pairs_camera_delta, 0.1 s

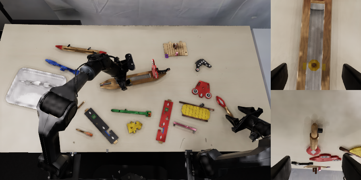R 461 109 914, -39 -32 86, -83 52 -19, 68. L -36 -61 947, 45 22 87, 26 90 -36, 69. Camera 933, 2 -34 -94

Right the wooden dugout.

R: grip=+1 | L: position x=-3 y=+1 z=+4 rotation rx=+1.0 ry=+1.5 rz=+1.4 grip=+1
